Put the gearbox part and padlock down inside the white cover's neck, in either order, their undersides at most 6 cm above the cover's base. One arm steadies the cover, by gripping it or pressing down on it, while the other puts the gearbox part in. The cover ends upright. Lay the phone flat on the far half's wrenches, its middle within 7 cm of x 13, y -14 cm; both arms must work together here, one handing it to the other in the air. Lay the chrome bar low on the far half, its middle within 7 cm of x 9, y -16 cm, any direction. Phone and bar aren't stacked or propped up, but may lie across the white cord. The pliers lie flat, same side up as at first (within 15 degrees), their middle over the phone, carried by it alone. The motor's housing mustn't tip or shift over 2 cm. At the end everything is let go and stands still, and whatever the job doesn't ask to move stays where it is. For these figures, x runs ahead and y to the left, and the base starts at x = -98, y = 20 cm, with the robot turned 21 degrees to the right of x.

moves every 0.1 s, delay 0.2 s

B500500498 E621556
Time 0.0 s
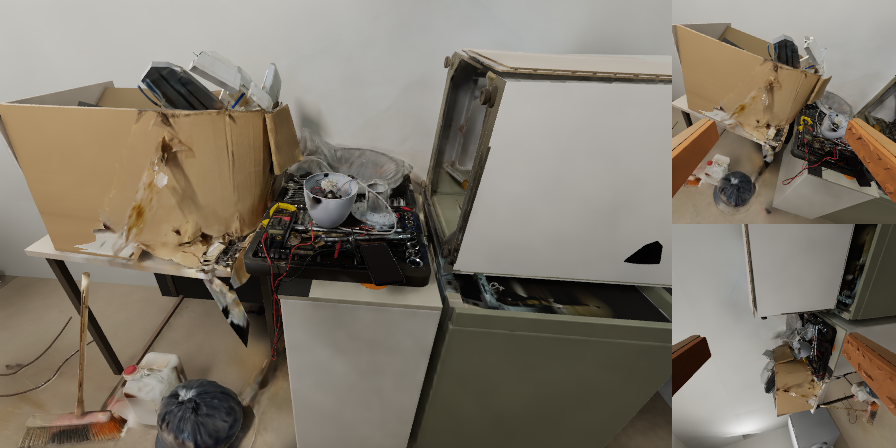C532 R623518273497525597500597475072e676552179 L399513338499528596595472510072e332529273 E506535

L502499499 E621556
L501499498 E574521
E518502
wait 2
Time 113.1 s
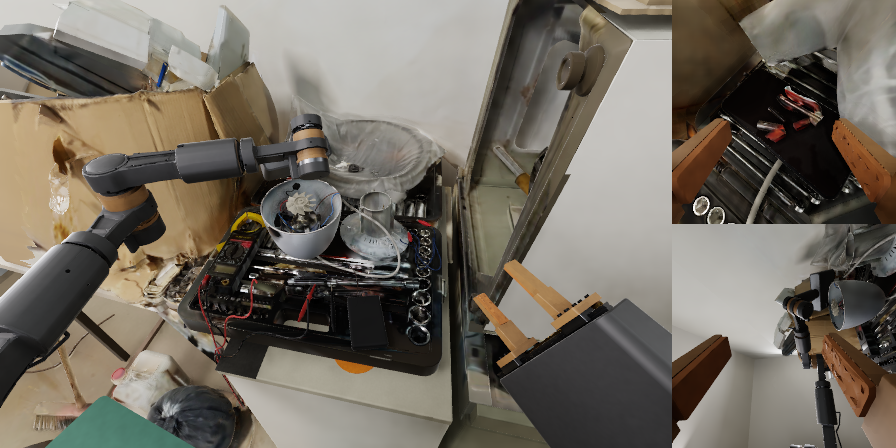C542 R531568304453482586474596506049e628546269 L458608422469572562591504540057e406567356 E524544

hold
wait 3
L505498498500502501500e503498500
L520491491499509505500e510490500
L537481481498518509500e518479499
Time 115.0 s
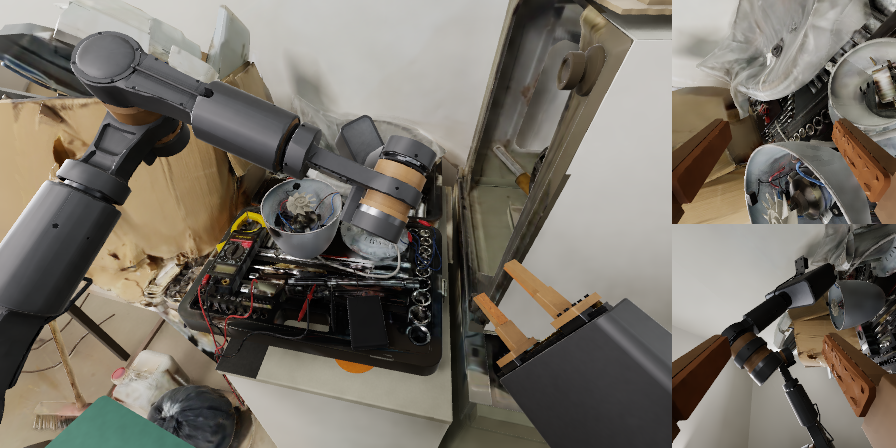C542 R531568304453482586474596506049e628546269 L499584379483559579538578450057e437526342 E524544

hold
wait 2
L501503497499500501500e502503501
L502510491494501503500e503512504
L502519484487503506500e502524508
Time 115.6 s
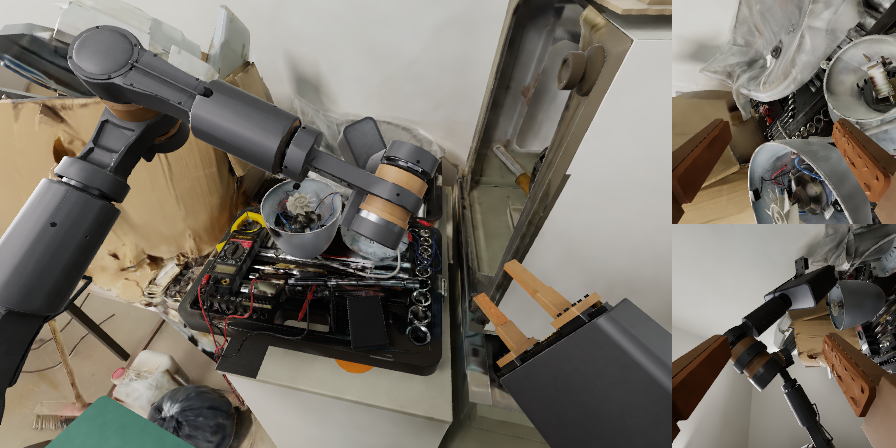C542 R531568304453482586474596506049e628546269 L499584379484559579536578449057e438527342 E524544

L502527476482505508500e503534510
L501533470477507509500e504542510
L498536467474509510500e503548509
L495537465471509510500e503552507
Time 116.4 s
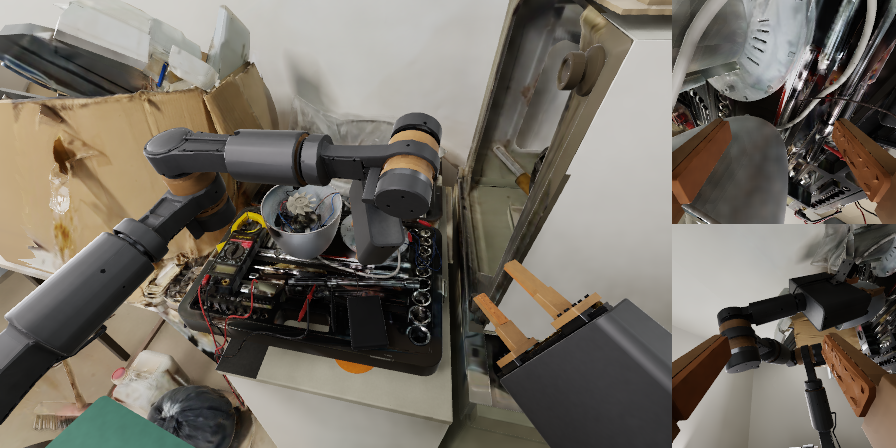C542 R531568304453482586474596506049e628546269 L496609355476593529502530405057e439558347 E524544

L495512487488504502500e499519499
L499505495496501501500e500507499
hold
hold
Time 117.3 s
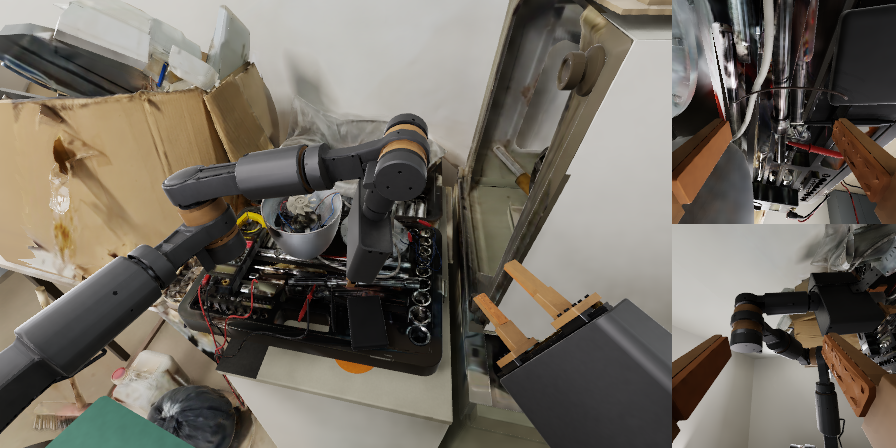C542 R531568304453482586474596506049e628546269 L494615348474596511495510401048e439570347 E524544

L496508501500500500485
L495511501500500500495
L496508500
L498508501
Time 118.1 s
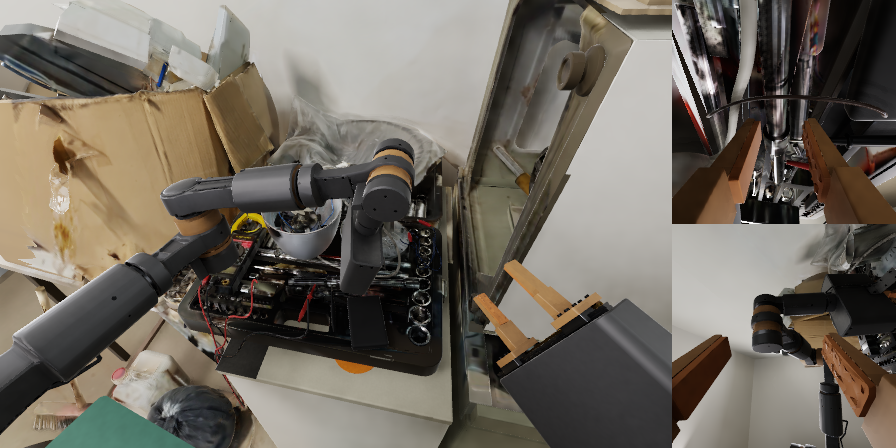C542 R531568304453482586474596506050e628546269 L491624349474596511495510401023e435575347 E524544

L500507503
L500503501
hold
L500501500500500500477
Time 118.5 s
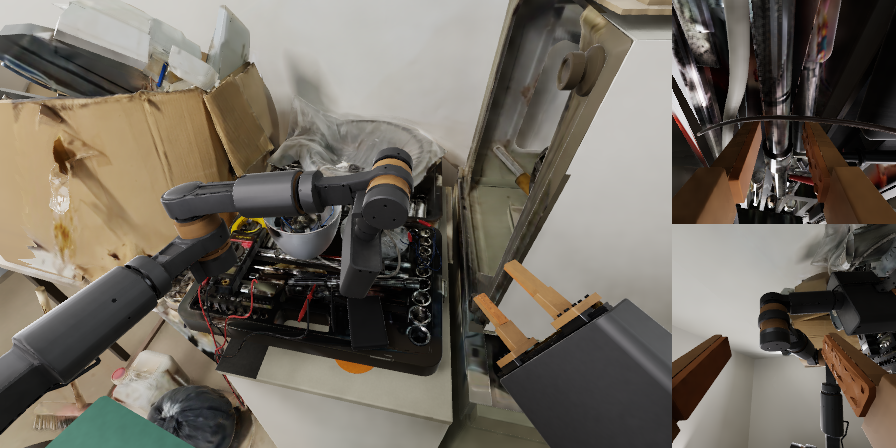C542 R531568304453482586474596506050e628546269 L491626350474596512493510401023e435576347 E524544

L500501500500500500477
L500501500500500500486
L500501500500500500487
L500501500500499500487
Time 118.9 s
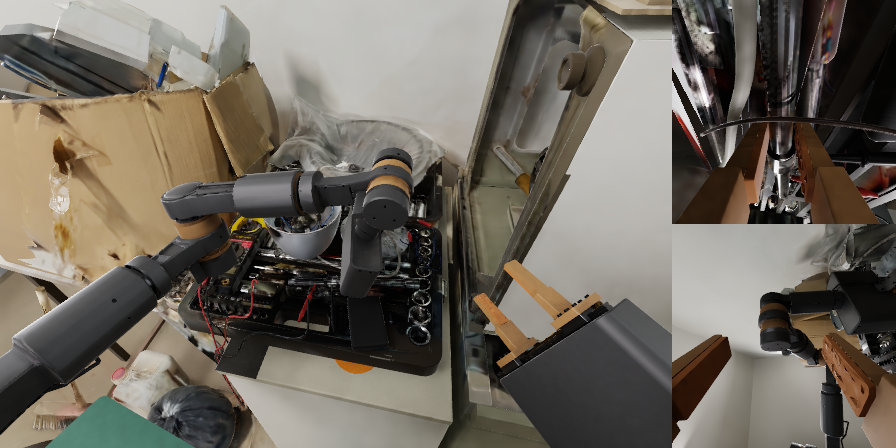C542 R531568304453482586474596506050e628546269 L491626350474596512493511401014e435576347 E524544

L499495499
L499489498
L500488495
L499489492
L499491492
L499492492
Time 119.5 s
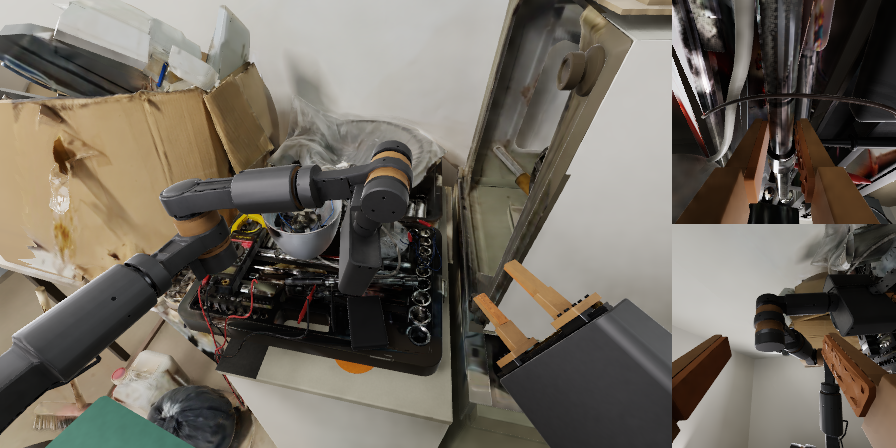C542 R531568304453482586474596506050e628546269 L490622348474596511496510401014e435575348 E524544

L499491491
L499491490
L499494494
L499493496
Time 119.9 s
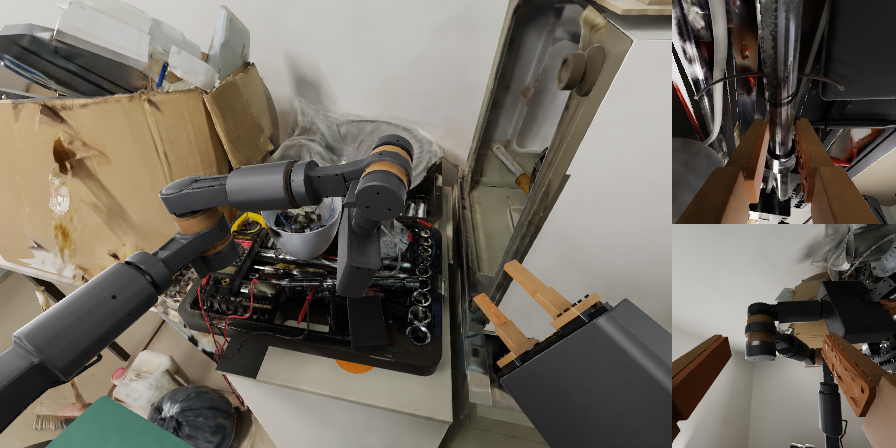C542 R531568304453482586474596506050e628546269 L489618344474596511496510401014e436573348 E524544

L499489494
L500487493
L500492496
L500497499
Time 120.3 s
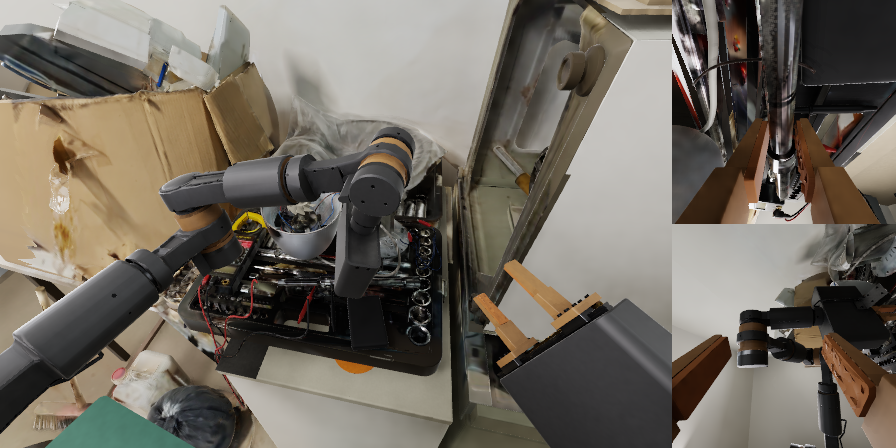C542 R531568304453482586474596506050e628546269 L489614342474596511495510401014e436572348 E524544

hold
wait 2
L501496500501502500490e501495500
L502485501503505502490e505481500
L503470503506508504490e510462499
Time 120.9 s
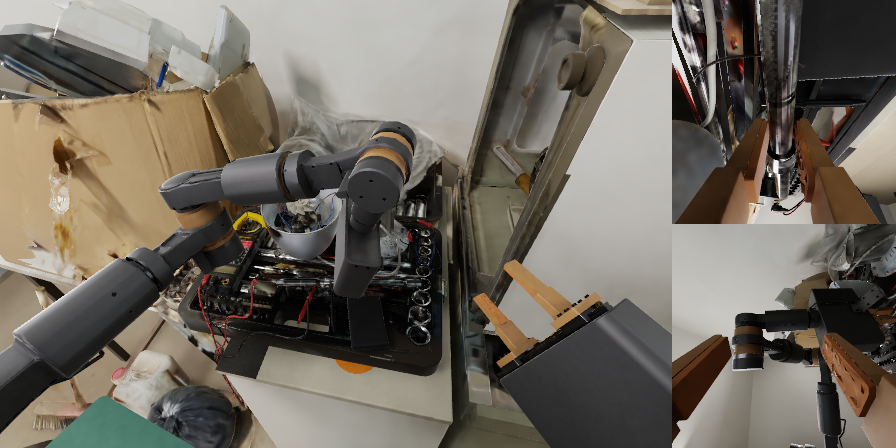C542 R531568304453482586474596506050e628546269 L489613341474596512495510401014e438567347 E524544

L503456503508510506490e512446496
L501448502510510508490e513436490
L499442502512510509490e512429483
L497441500513509510490e510428476
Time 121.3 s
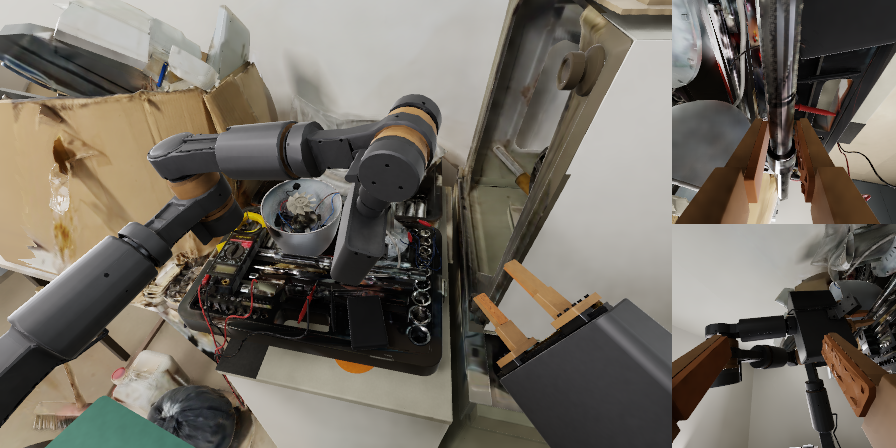C542 R531568304453482586474596506050e628546269 L490596341468591525478519404014e442549345 E524544

L495442497513506510490e508431471
L493446495511504509490e504439468
L492454495510503507490e501449469
L493465496508501505490e500463475
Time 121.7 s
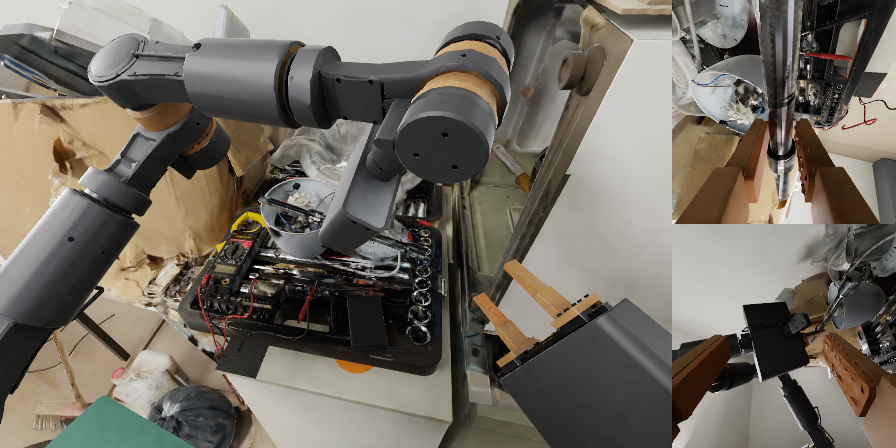C542 R531568304453482586474596506050e628546269 L488572340458580543464529411014e445523335 E524544

L496479498505500503490e500478484
L499492499e501492493
hold
hold
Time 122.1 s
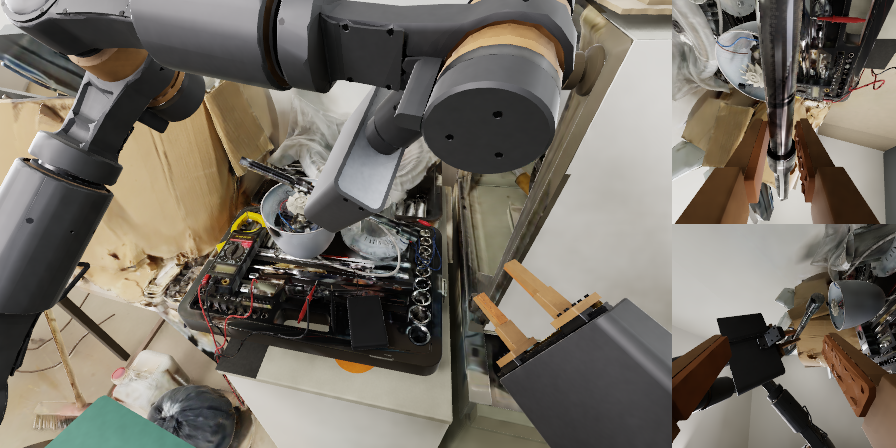C542 R531568304453482586474596506050e628546270 L486563339455574550462534414014e446510327 E524544

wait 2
L502501502499501499490e500503502
L509502509496502497490e499509508
L518503519493503493490e497517515
L522505529490504490490e494525522
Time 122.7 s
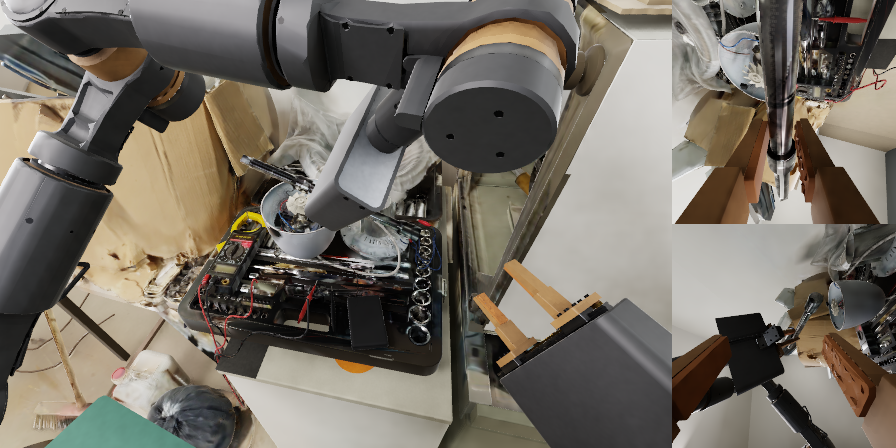C542 R531568304453482586474596506050e628546269 L488563340457576549460533414014e445513329 E524544

L521508540488504488490e492533526
L516512551488502487490e489540528
L508518562488500487490e488546528
L495530570488499490490e486551527
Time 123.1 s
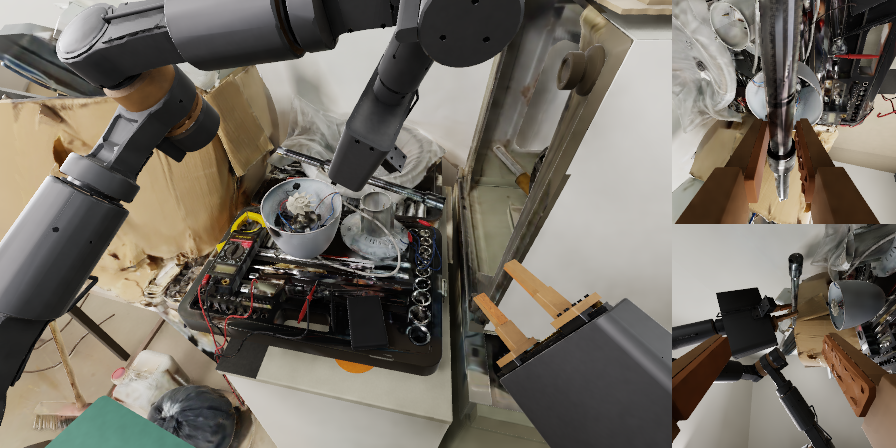C542 R531568304453482586474596506050e628546269 L497565358475589539461527412014e442526338 E524544

L479540574489496492490e483554524
L464552573489494495490e481556520
L452562565489494499490e481554515
L444567554490494502490e481550511
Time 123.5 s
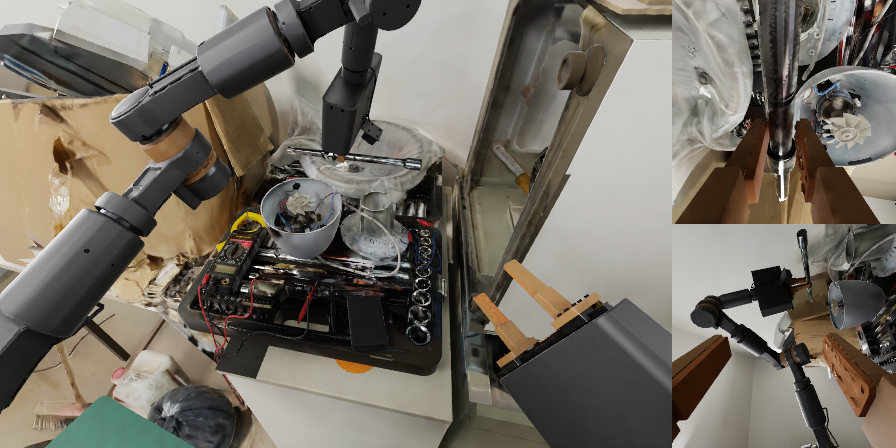C542 R531568304453482586474596506050e628546269 L488581390485596523467517407014e435547348 E524544

L441566541490494503490e482545507
L446558527491495504490e484537504
L457545516494497504490e488527502
L500500500500500500490 B500500500
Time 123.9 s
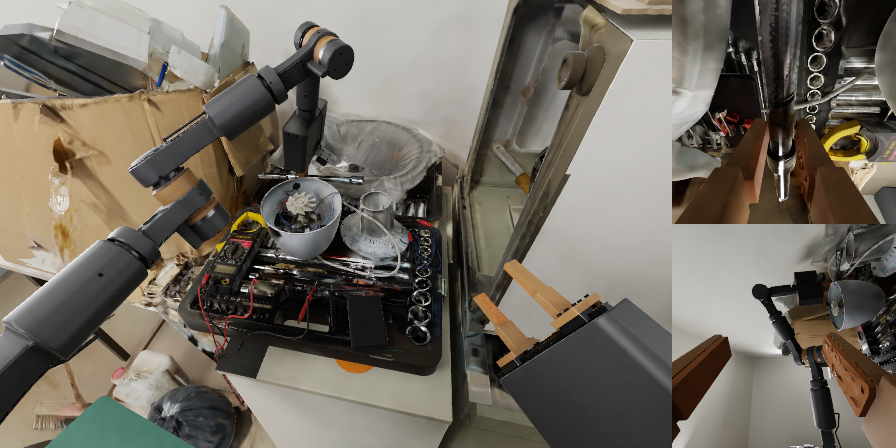C542 R531568304453482586474596506050e628546269 L463607409479598508475503403014e428564352 E524544

L500500500500500500490
L494514501
L499504499
Le501500500
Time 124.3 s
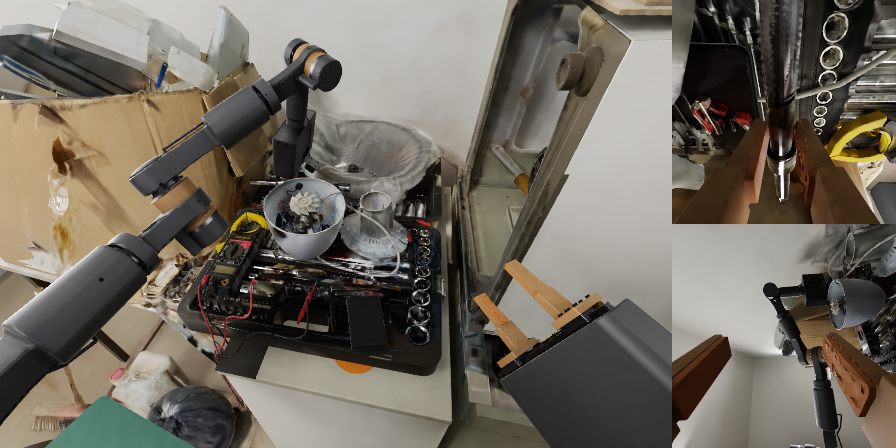C542 R531568304453482586474596506050e628546269 L459610411478597506477501403014e427567352 E524544

hold
hold
hold
hold
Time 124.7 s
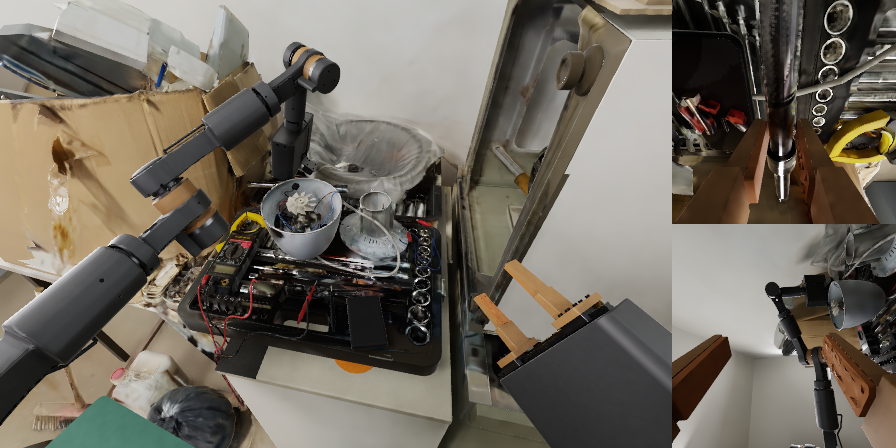C542 R531568304453482586474596506050e628546269 L460610410478597507476501403014e427567352 E524544

L495502502499501500490
L489503505498501501490
L493502503
L496505502
L497510502
L498513501
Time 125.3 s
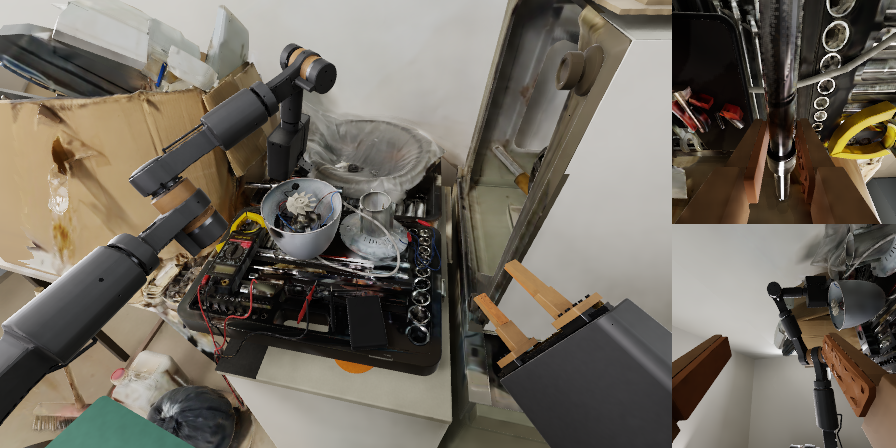C542 R531568304453482586474596506050e628546269 L457611411478597505475499403014e426568352 E524544

L500514500
L500509500
L500509500
L500512500
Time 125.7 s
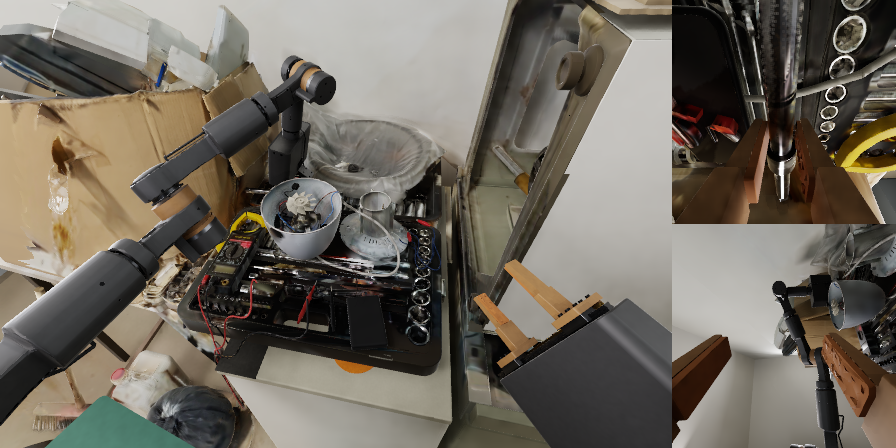C542 R531568304453482586474596506050e628546269 L457616412477597505475499403014e425571352 E524544

L500508500
L500509500
L500512500
L500509500
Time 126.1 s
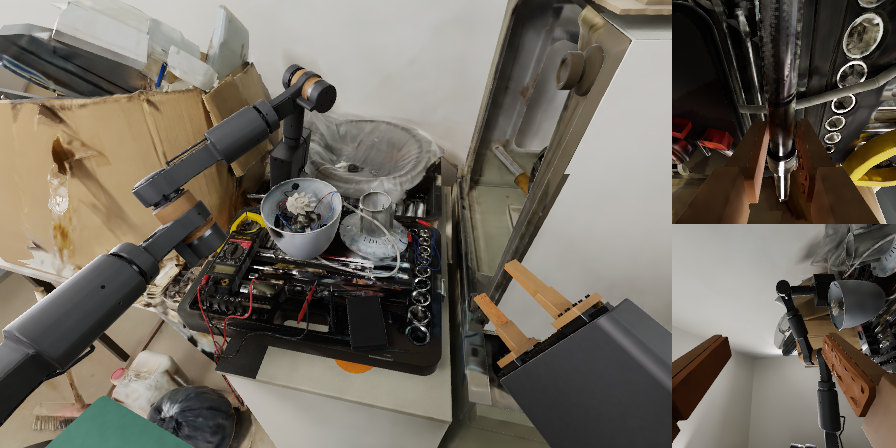C542 R531568304453482586474596506050e628546269 L457620412478597505475499403014e425573352 E524544

L500504500
L500503500
L500504500
L500504500
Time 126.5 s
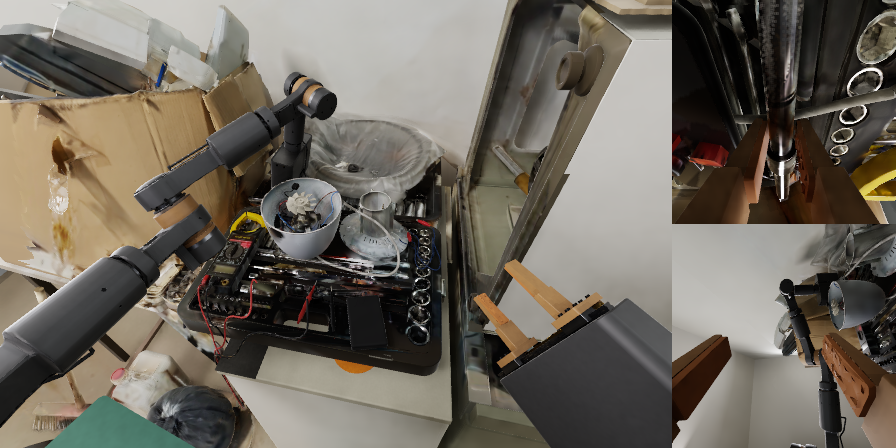C542 R531568304453482586474596506050e628546269 L457622412477597505475499403014e425574352 E524544

L500502500
hold
L500501500500501500514
L500501500500501500511
L500501500499500500506
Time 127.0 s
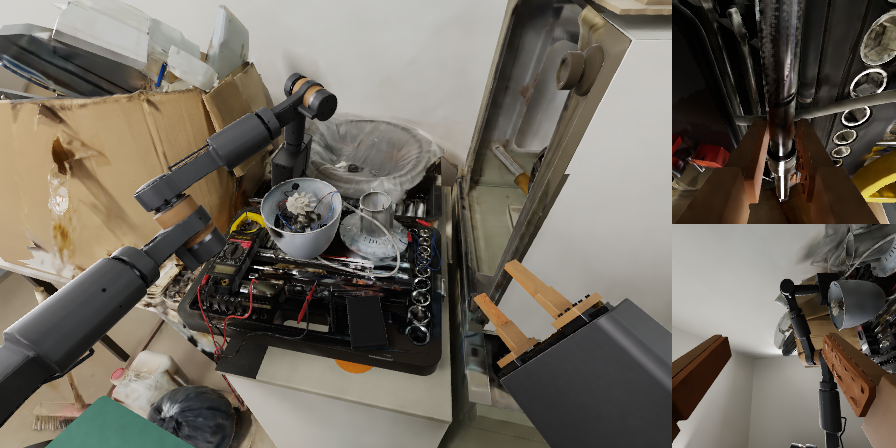C542 R531568304453482586474596506050e628546269 L457623412477597505475500403018e425574352 E524544

hold
hold
hold
L499495500
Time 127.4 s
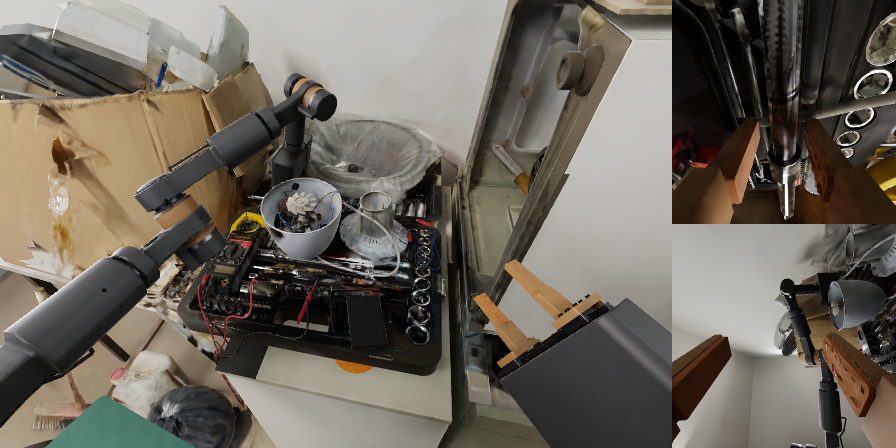C542 R531568304453482586474596506050e628546269 L457623412478597505475499403025e425574352 E524544

L500490500
L500488500
L500487500
L500490500
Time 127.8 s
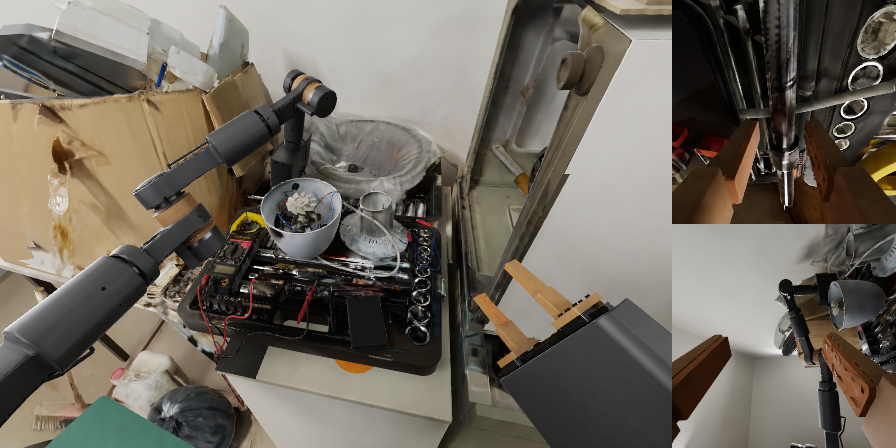C542 R531568304453482586474596506050e628546269 L456620412477597505475499403025e425573352 E524544

L500489500500500500525
L500487500500500500525
L500486500501500499517
L500491500500500499505
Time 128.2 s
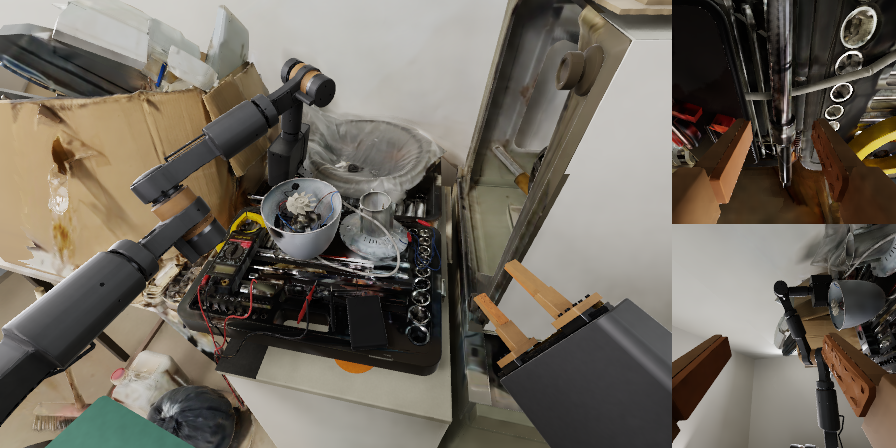C542 R531568304453482586474596506050e628546269 L456615412477597505475499403045e425570352 E524544

L501497500
hold
hold
hold
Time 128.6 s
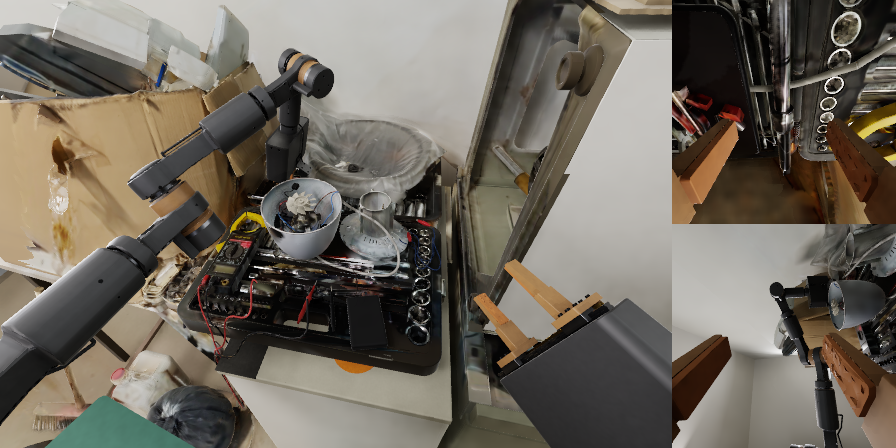C542 R531568304453482586474596506050e628546269 L456612412478597505474500403050e425568353 E524544

L503495501501500500500e500497500
L511480503505500498500e498487502
L520462503508500496500e495474503
L526450501510501495500e494463503
L525444497511500495500e491456502
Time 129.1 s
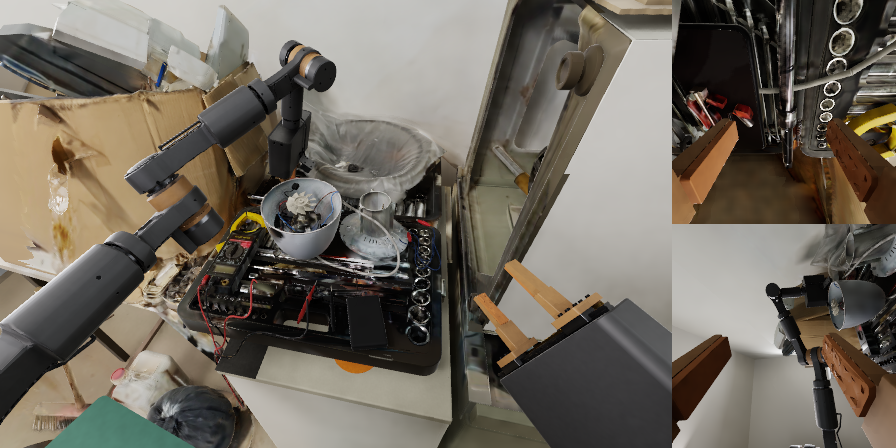C542 R531568304453482586474596506050e628546269 L462605412481598511475506403050e424562353 E524544

L523446489510499496500e489452499
L517453484508498497500e488451496
L512462480506498498500e488452494
L504472480503496499500e488456492
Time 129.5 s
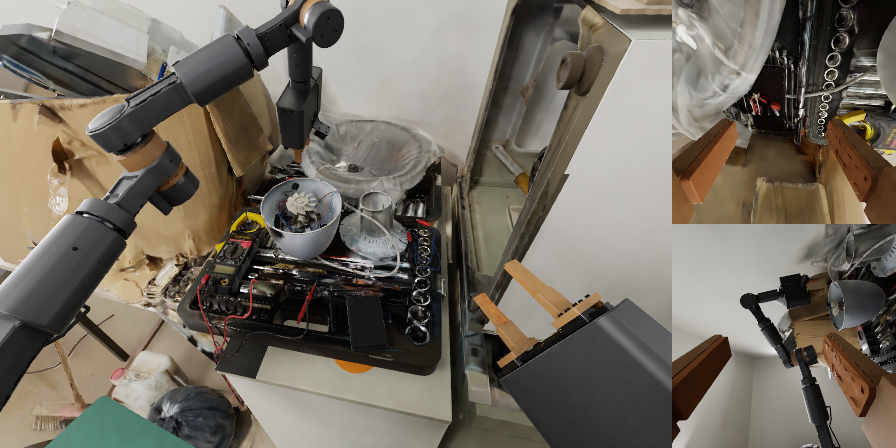C542 R531568304453482586474596506050e628546269 L472583408488596524477521405050e421543352 E524544

L498481481501495500500e490463491
L495487485501495501500e492473492
L496493492501497501500e495484495
L498497498e498494498
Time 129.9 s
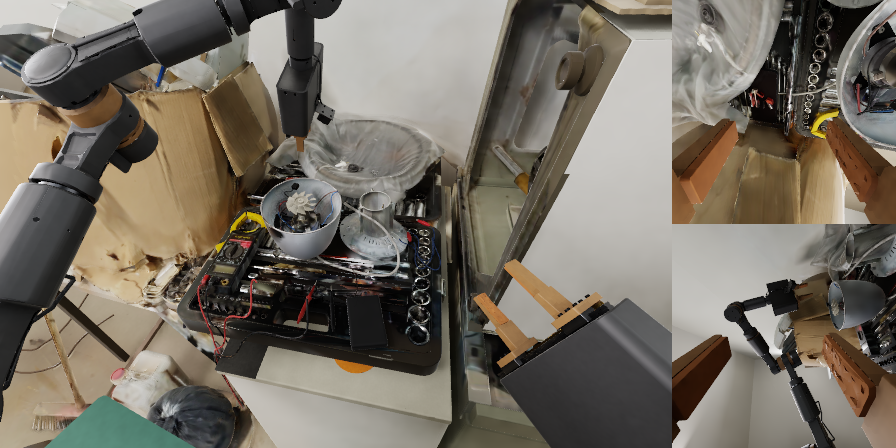C542 R531568304453482586474596506050e628546269 L473574400486596526483524404050e416529350 E524544

hold
hold
hold
hold
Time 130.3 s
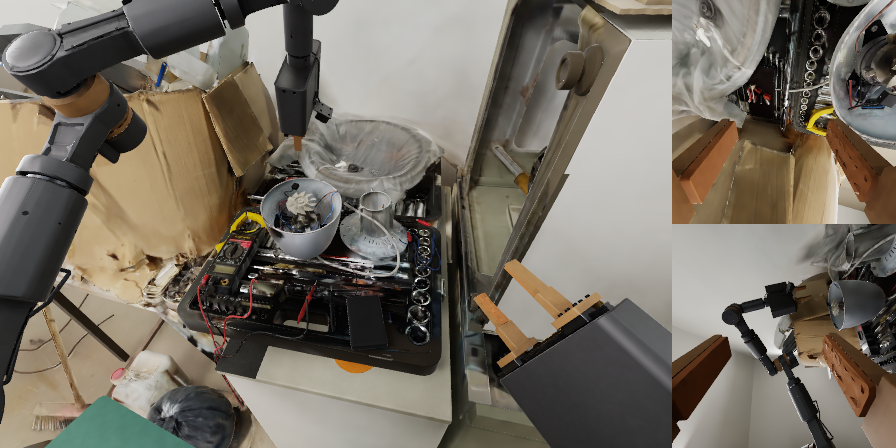C542 R531568304453482586474596506050e628546269 L473574399486595526484524404050e415526349 E524544

hold
hold
hold
hold
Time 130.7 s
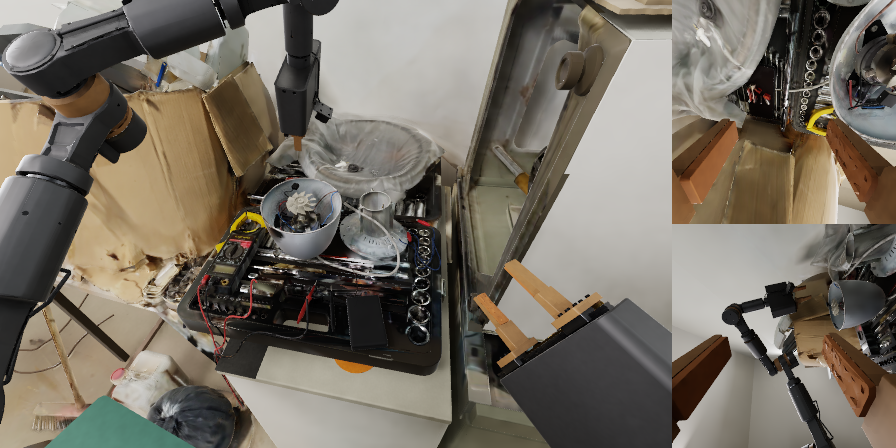C542 R531568304453482586474596506050e628546269 L473574399486595526484524404050e415526349 E524544

hold
hold
hold
hold
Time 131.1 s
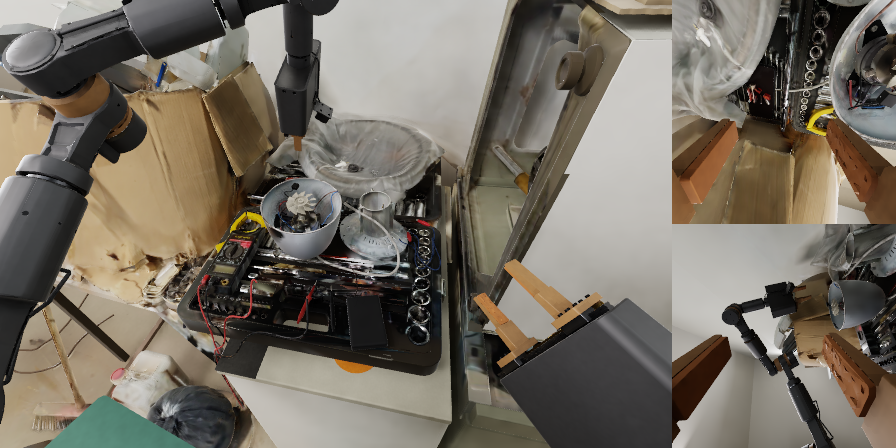C542 R531568304453482586474596506050e628546269 L473574399486595526484524404050e415526349 E524544

hold
hold
hold
hold
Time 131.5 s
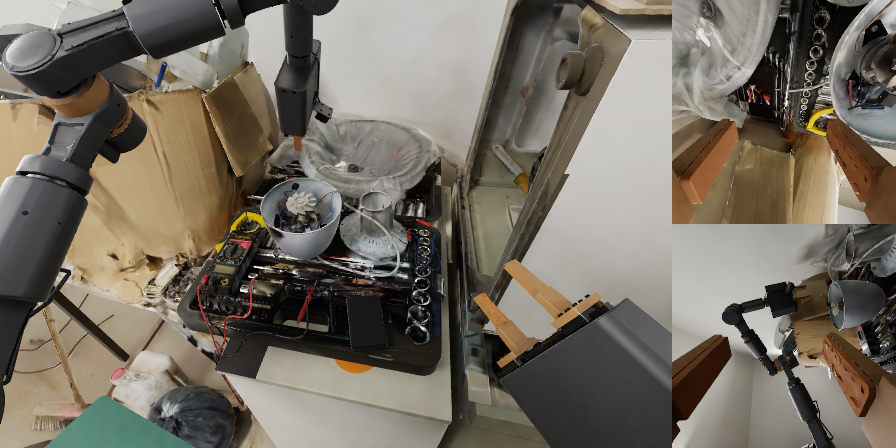C542 R531568304453482586474596506050e628546269 L473574399486595526484524404050e415526349 E524544

done
